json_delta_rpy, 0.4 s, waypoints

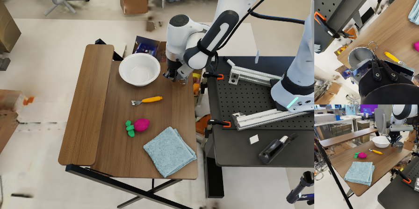R 510 -59 95, 0 0 -100, 64 77 0, 5. Camera 546 689 1057, 3 -53 -85, -100 -6 0

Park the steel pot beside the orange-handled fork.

{"arm": {"position": {"x": 43.3, "y": 131.9, "z": 2.3}, "rotation": {"roll": 0.1, "pitch": -0.1, "yaw": 26.0}, "grip": 0.00}}
